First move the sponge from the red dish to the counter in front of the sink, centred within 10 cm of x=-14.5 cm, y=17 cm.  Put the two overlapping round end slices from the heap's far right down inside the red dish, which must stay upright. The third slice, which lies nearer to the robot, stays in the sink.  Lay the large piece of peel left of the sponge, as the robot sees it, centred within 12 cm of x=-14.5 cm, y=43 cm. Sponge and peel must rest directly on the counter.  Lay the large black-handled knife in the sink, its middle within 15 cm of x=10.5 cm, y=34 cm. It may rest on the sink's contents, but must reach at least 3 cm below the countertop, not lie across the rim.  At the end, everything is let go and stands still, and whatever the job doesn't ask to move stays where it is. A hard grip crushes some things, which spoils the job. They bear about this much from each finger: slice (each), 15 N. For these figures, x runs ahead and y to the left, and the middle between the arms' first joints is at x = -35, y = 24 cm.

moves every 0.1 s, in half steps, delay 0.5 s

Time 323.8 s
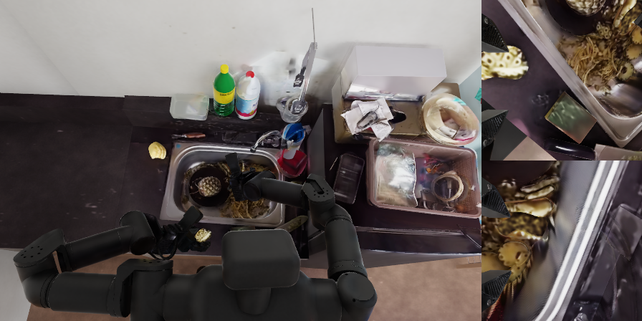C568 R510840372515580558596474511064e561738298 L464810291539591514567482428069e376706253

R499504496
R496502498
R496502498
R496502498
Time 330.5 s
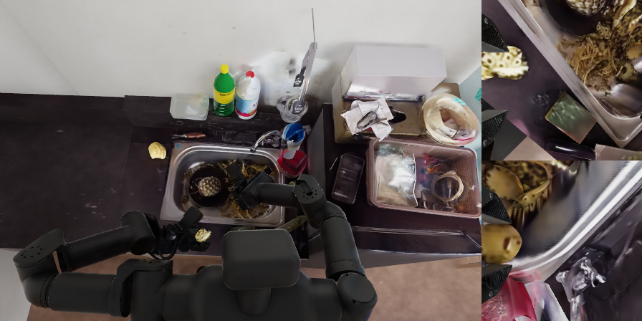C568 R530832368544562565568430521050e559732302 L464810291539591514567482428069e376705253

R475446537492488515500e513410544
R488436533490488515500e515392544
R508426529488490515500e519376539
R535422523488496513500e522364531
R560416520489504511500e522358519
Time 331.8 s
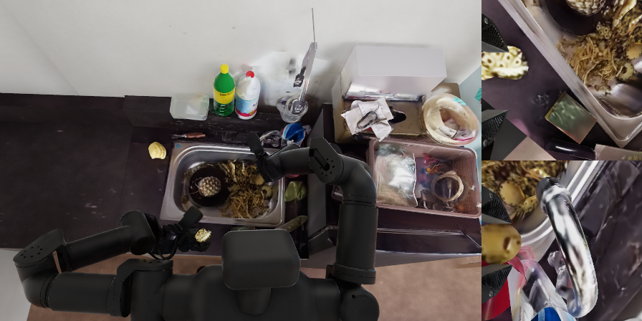C568 R541800372519588544588464533050e567675312 L464810291539591514567482428069e376705253

R506494503
hold
hold
hold
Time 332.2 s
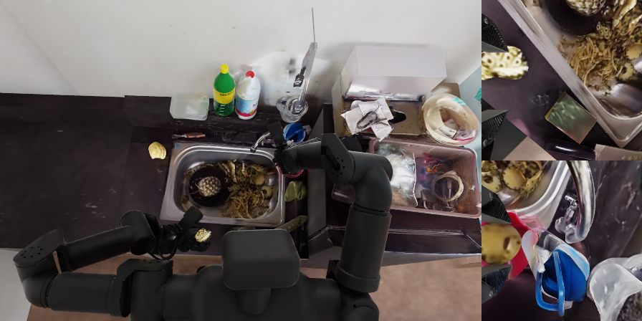C568 R551791373519588543592468523050e569662309 L464810291539591514567482428069e376705253

R506510501498502502500e500506502
R514536504493508507500e499524510
R524572503484512512500e496550520
R532598502480514518500e493570523
R534606504481516522500e493582523
R530604502483516522500e492586519
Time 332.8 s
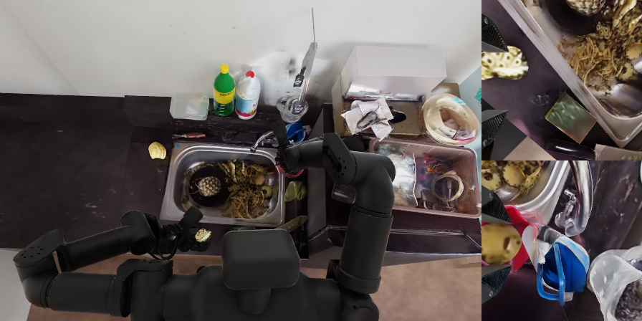C568 R551791373519589542592469523050e569663309 L464810291539591514567482428069e376705253

R520590500485512520500e492582515
R512570501490508515500e493568509
R508542501495506509500e496544503
R502520496e498518502
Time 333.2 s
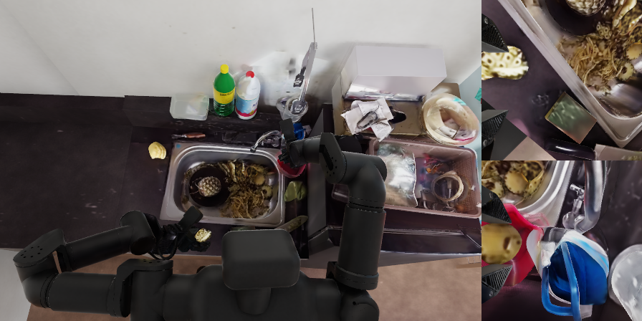C568 R556810375507596528598488515050e568675312 L464810291539591514567482428069e376705253

R502506498
hold
hold
hold
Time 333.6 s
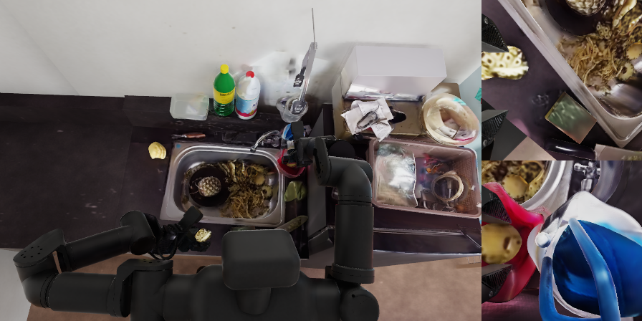C568 R558821375499598522600499509050e567685314 L464810291539591514567482428069e376705253

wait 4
R500500500500500500514
R500500500500500500512
R500500500500500500509
hold
hold
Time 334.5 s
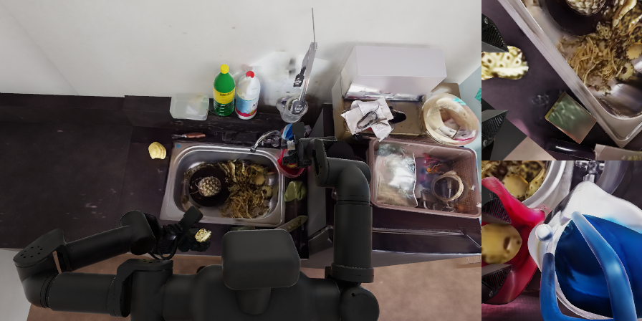C568 R558821375499598522600499509050e567687314 L464810291539591514567482428069e376705253

hold
hold
hold
hold
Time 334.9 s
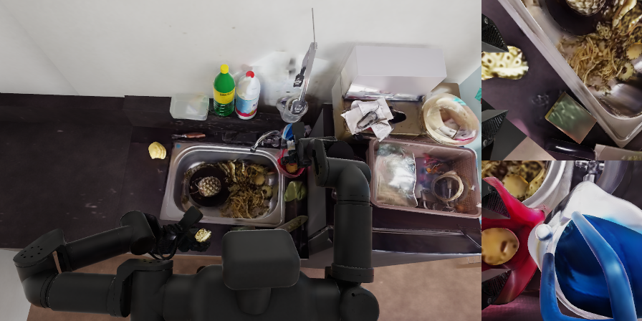C568 R558821375499598522600499509061e566686314 L464810291539591514567482428069e376705253

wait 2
R500494500500496496500e498492500
R502476500505488489500e498472498
R498448504512478481500e497446494
R485422508519470478500e497424490
R470404510523464477500e496414483
R455396508525462481500e495412477
R447398503524466485500e497418475
R452414500522472489500e497434475
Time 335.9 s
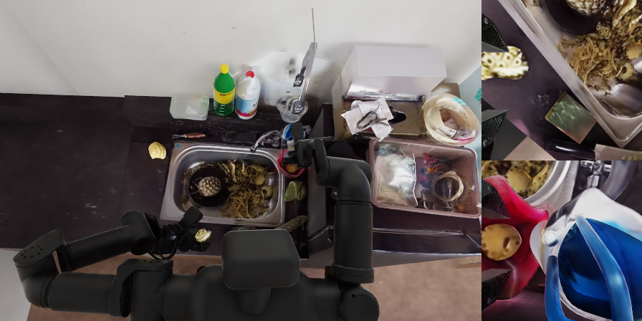C568 R559818374505597526598490518061e566681314 L464810291539591514567482428069e376705253

R462444497515482496500e498458484
R484474498506492499500e501482492
R494492501
R498496504
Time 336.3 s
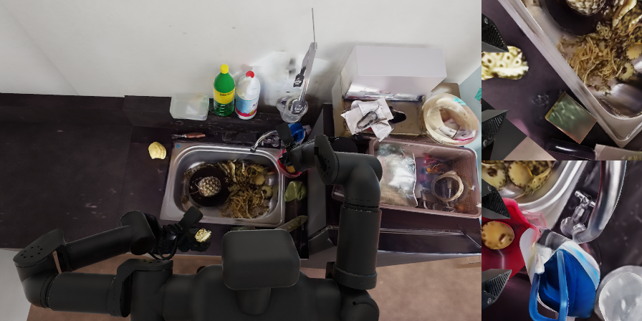C568 R551797376511588546586468541061e565666310 L464810291539591514567482428069e376705253

R498496502
hold
R498496502
hold
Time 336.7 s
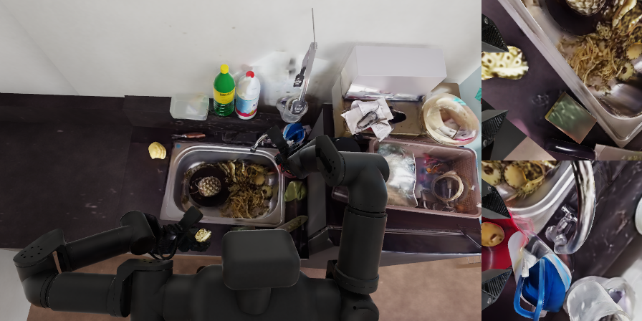C568 R548792375509586550583465544061e565660308 L464810291539591514567482428069e376705253

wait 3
R494508501e501508504
R472530501501498504500e504530513
R444560497503498510500e509562523
R423586490502498516500e513590528
R411602483502500518500e515614528
R412612475503506521500e516630520
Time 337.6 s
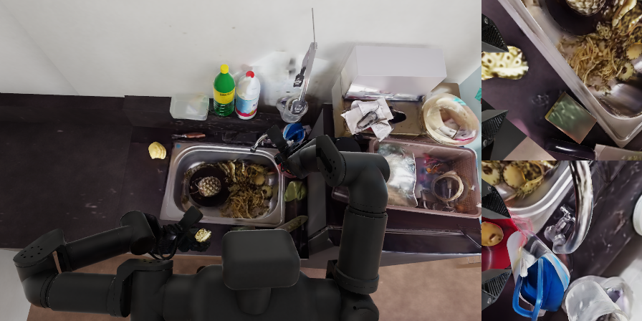C568 R546792376509586551583465544061e566664309 L464810291539591514567482428069e376705253

R418614466503512523500e515642510
R437614456501518520500e517644496
R457608454502522518500e516638484
R478598453500524516500e515624476
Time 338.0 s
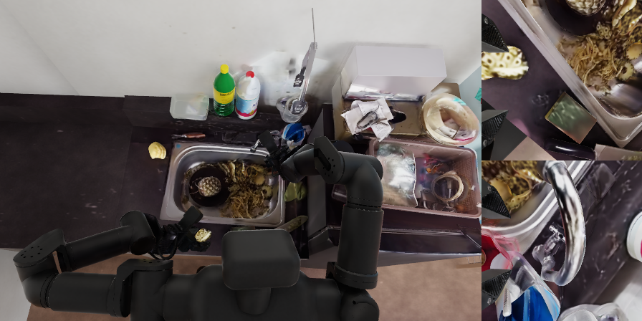C568 R534805377501584554585470544061e567677312 L464810291539591514567482428069e376705253

R494586453499524512500e512604471
R503566462499520508500e509580473
R503544472498512504500e504550480
R504520486498506502500e501520492
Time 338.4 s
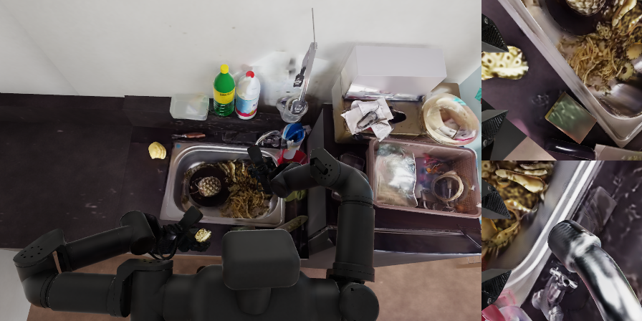C568 R520827371496580559593482531061e571705312 L464810291539591514567482428069e376705253

R500506496
hold
hold
hold
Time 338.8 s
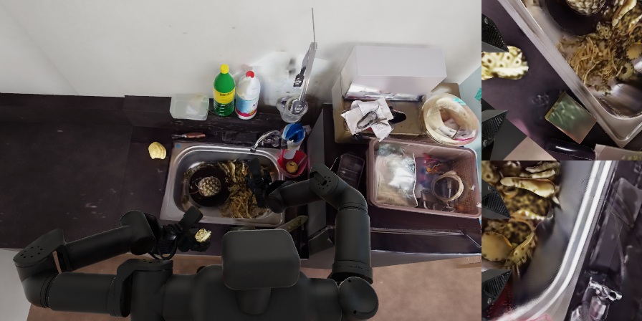C568 R520838365499581559597486521061e573718309 L464810291539591514567482428069e376705253

hold
hold
hold
hold
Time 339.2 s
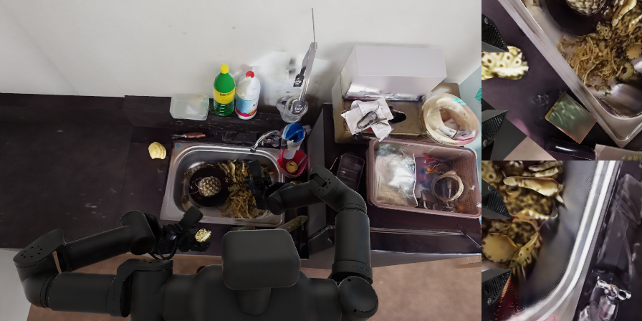C568 R520838365499581559597487520061e572721307 L464810291539591514567482428069e376705253

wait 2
R502508500e498506498
R506530503498506504500e491520493
R509558505495510509500e482536486
R513576506494512513500e475550477
R517584508494516515500e471560470
R515580508498516516500e468562464
R513568510502514516500e468560462
R511554507502512516500e472552462
R509538507502510512500e478540469
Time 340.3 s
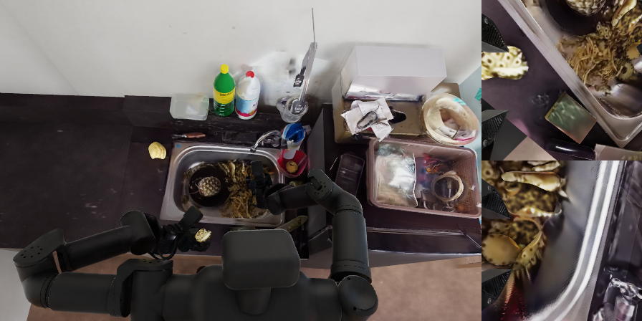C568 R521848366497582557599494514061e569727305 L464810291539591514567482428069e376705253

R505522505503506506500e484524480
R502508500e493510491
hold
hold
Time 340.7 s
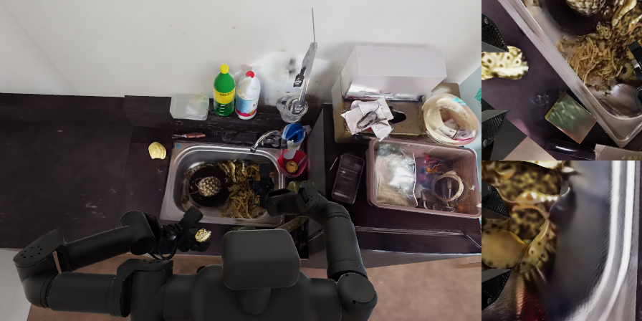C568 R524862369492581558600508502061e563738298 L464810291539591514567482428069e376705253

hold
hold
R500500500500500500495
R500500500500500500495
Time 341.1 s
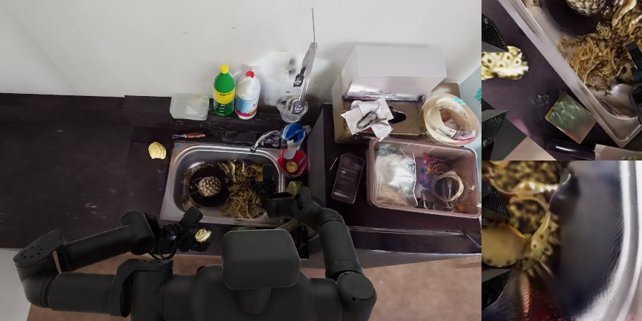C568 R524864369491581559599510501061e561741295 L464810291539591514567482428069e376705253

R500500500500500500494
R500500500500500500494
R500500500500500500494
R500500500500500500494
R500500500500500500494
R498500500500500500494
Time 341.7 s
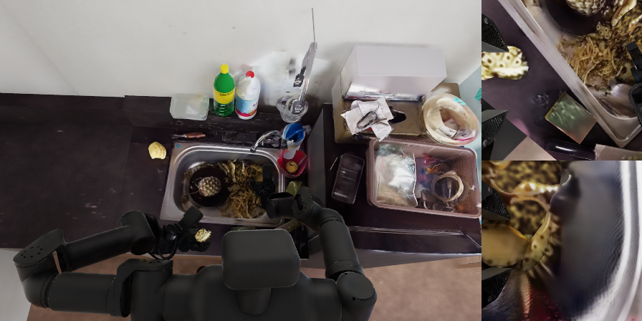C568 R524864369491581559599510501056e561741295 L464810291539591514567482428069e376705253

R498500500500500500494
R498500500500500500495
R498500502500500500507
hold
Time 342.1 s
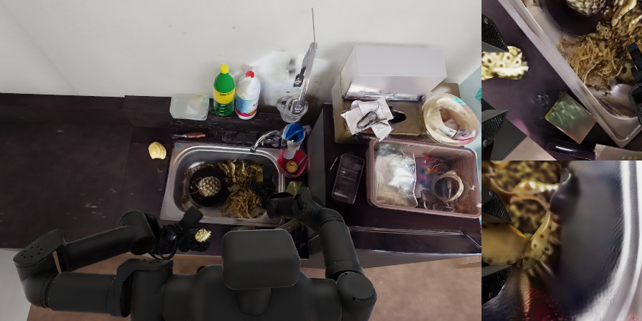C568 R525864369492581559599510501051e561741295 L464810291539591514567482428069e376705253

hold
hold
hold
R498496498500498498500e503496504
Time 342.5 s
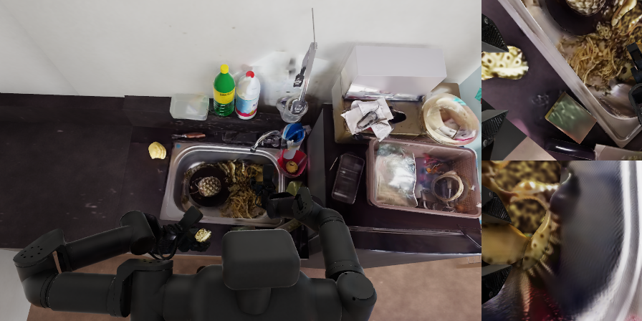C568 R525864369492581558600510501051e561741296 L464810291539591514567482428069e376705253

R495484495499494494500e512484514
R487468490500490488500e523470525
R482444496502486484500e530458532
R472424499506482485500e536450535
R467406506512484487500e538446533
R465400508513486492500e535450529
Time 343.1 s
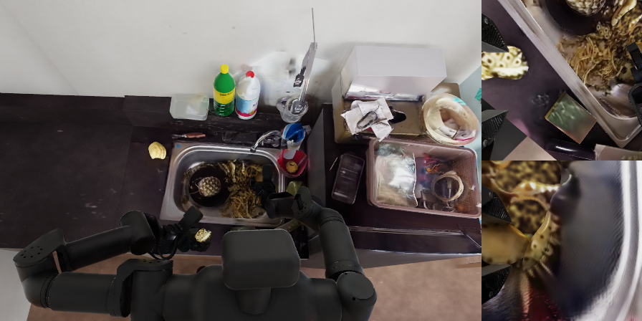C568 R524863368492581558600507503051e563739297 L464810291539591514567482428069e376705253

R469412508513488496500e530456522
R481440508508492497500e519472512
R494474503e509488505
R502494502
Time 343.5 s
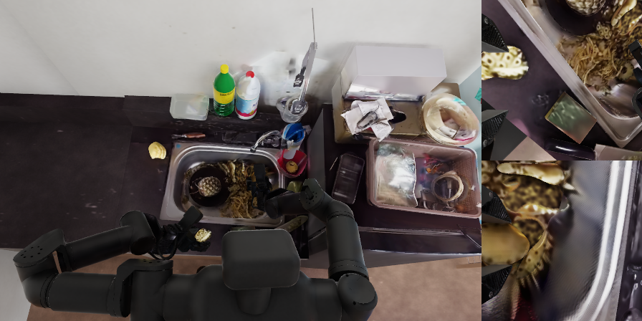C568 R518847367495578562598494516051e569731303 L464810291539591514567482428069e376705253

R504498500
hold
hold
R504500502
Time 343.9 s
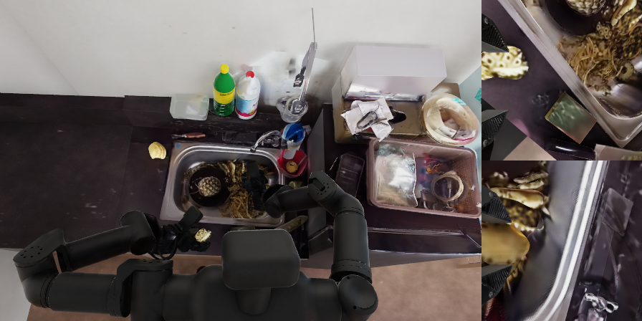C568 R514837368493575566597491521051e572725305 L464810291539591514567482428069e376705253

hold
hold
hold
hold
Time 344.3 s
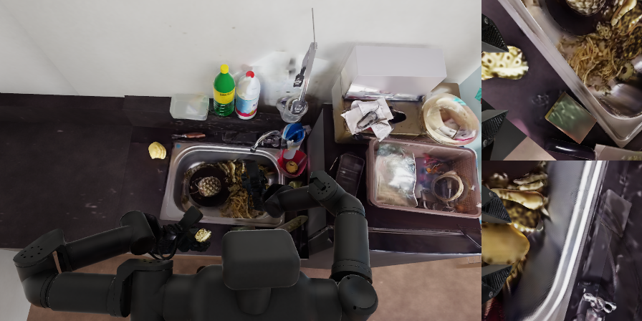C568 R514837368493575566597491521051e573724306 L464810291539591514567482428069e376705253

R501494504e500492504
R504476513498498498500e502472514
R511452524497496496500e505442525
R520430533495494495500e508412533
R536412535495496493500e510386533
R554398533493498489500e509368527
R567390527492500487500e510358515
R580384520494504487500e512354503
R586388509493506489500e509358489
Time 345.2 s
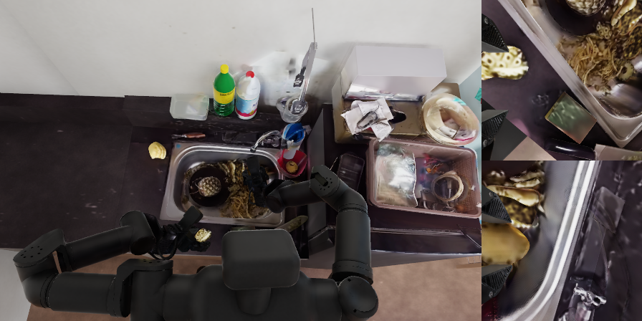C568 R517827371494579562597490523051e574710310 L464810291539591514567482428069e376705253

R587398499493508489500e509372479
R577410494495510489500e507392475
R560430491497510494500e505420474
R537458493498506498500e504450482
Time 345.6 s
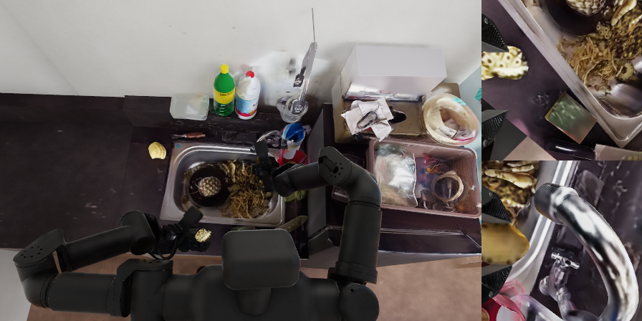C568 R531807374501583555596484522051e576686312 L464810291539591514567482428069e376705253

R518482498e501480492
R506496499
hold
hold
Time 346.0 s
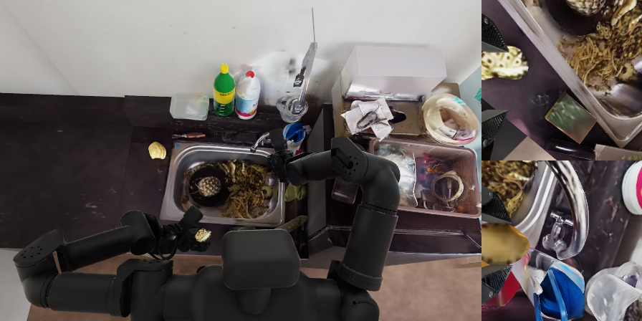C568 R544792372509585551597480516051e577667309 L464810291539591514567482428069e376705253

hold
hold
hold
hold
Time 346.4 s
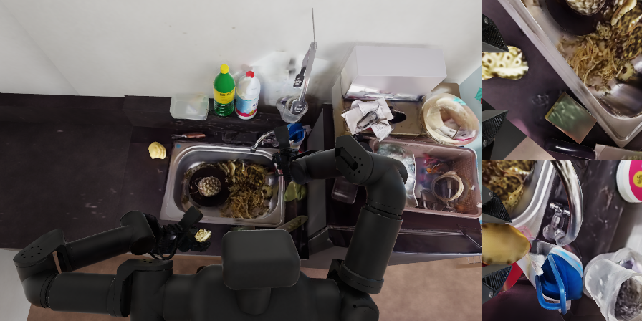C568 R546790372510585551597480516051e577664308 L464810291539591514567482428069e376705253

R506510501496502500500e496504503
R520536504490502499500e489518509
R537566509484504500500e482536516
R550590506477506503500e475552521
R552596506477508505500e471562523
R545592508477508507500e469568520
R532582506479506509500e470568516
R519564508485506510500e472560511
R507546505489504511500e479548507
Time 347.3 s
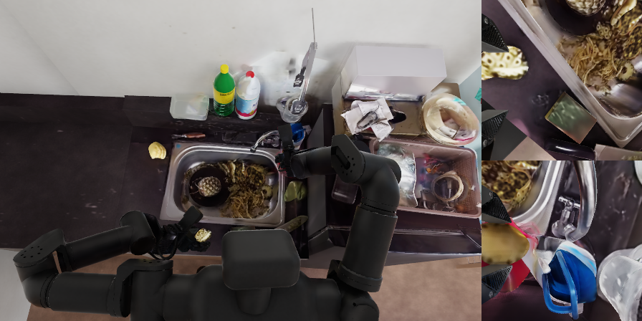C568 R553804373508592539598485515051e573671311 L464810291539591514567482428069e376705253

R504528502493502505500e487532504
R504514502e494514501
R498506500
hold
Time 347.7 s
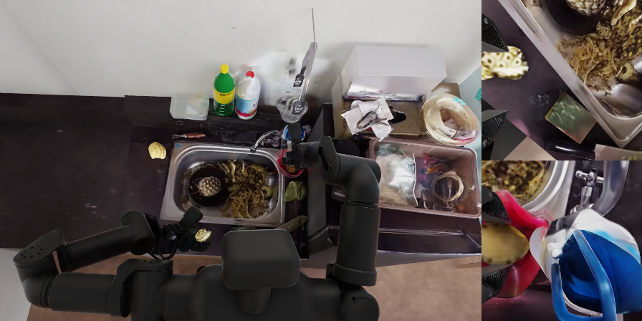C568 R557818374503597526599494512051e569680314 L464810291539591514567482428069e376705253

hold
hold
R500502500500500500514 L500500500500500500466
R500502500500500500512 L500500500500500500466
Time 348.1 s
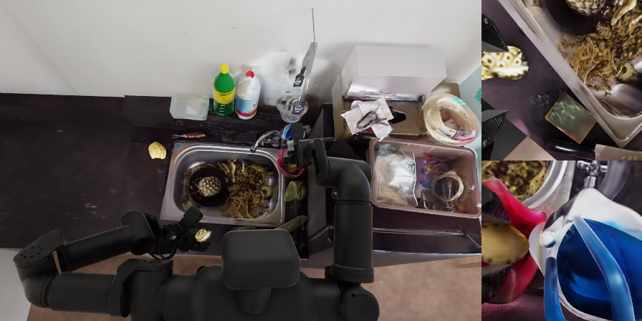C568 R558821375501597523599497511051e566685314 L464810291539591514567482428069e376705253

R500500500500500500508 L500500500500500500474
L500500500500500500490
hold
hold
hold
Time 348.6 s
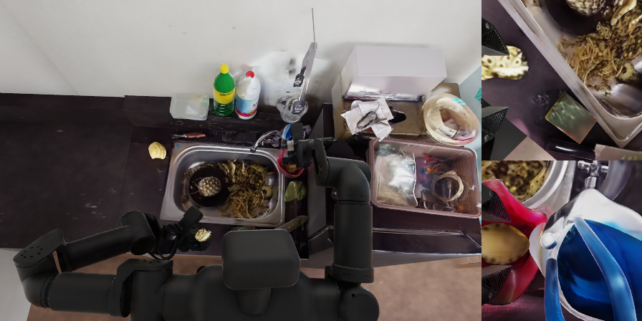C568 R558821375501597523599497511060e566686314 L464810291539591514567482428045e376705253

hold
hold
hold
hold
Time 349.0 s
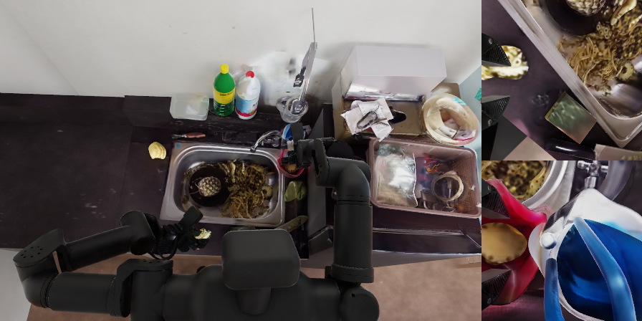C568 R558821374501597523599496512062e567680313 L464810291539591514567482428036e376705253

hold
R500470502502494496500e506472497
R493398507506478487500e518412486
R479332520515468480500e526366471
R470342527518472486500e520382466
R478420513509486495500e510442481
R494480501
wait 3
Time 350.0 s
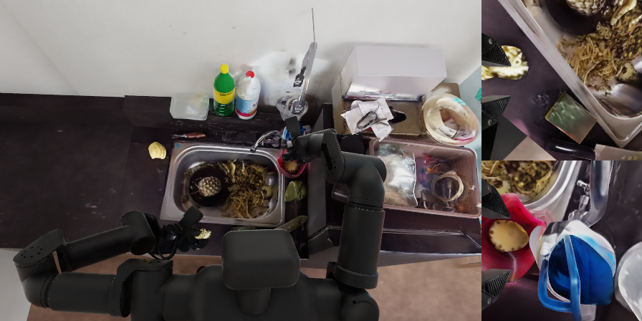C568 R555796376508595531594483529062e569669311 L464810291539591514567482428036e376705253

hold
L504502502e502506502
L517510506498496498500e507524507
L541520511495492495500e516552518
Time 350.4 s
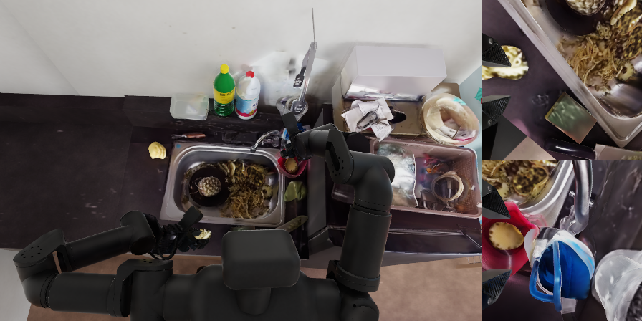C568 R555795376508595531594483529062e570664309 L464811291539591514567482428036e376707254

L565526514493492493500e527574530
L588528519493494493500e541588545
L609526514489498493500e557596562
L628520510489504495500e573594576
L634514505492512497500e590586590
L637506497494520499500e603570597
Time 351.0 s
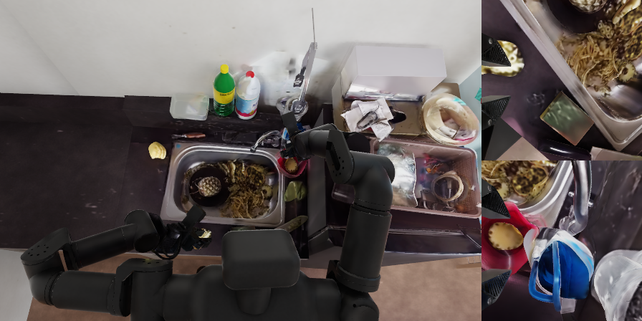C568 R555795376508595531594482530062e570664309 L470814293540591513570479432036e380715258

L630498492495524505500e614550601
L618492491501528510500e619532599
L602488491505530511500e616514591
L580486492507530511500e605498578
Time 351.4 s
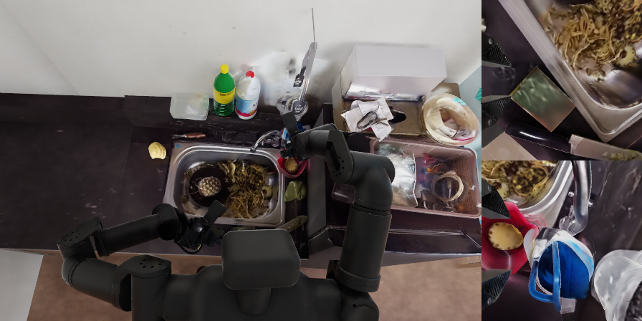C568 R555795376508595531594482530062e570664309 L495820293541591503568471433036e396733273

L559488497509526511500e591490562
L542490499509520509500e571488545
L526492499505512507500e545492526
L512496501502506502500e521496511
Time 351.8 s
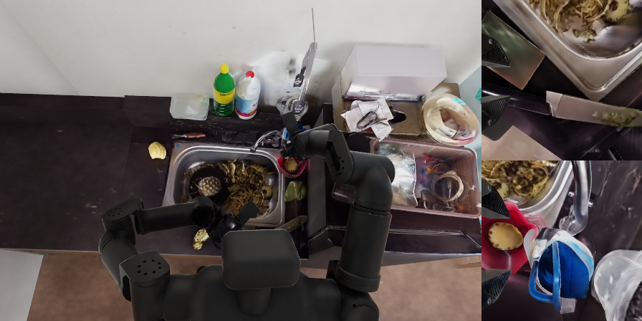C568 R555795376508595531594482530062e570664309 L516820289533594495557476421036e416739290

L504500502
hold
hold
hold
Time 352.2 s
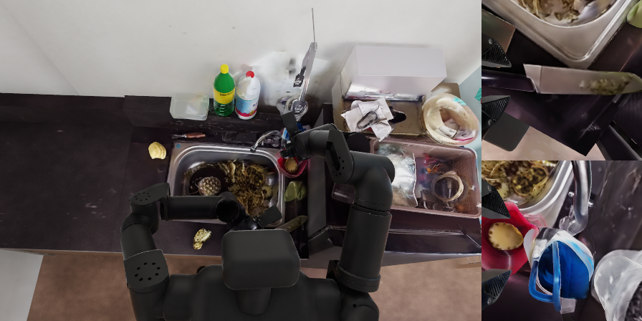C568 R555795376508595531594482530062e570664309 L523818289527596495548482414036e428738298

L503518494503504508500e526504505
L506554487507510525500e577510514
L508572483511514538500e617510515
L509554489514514532500e602506509
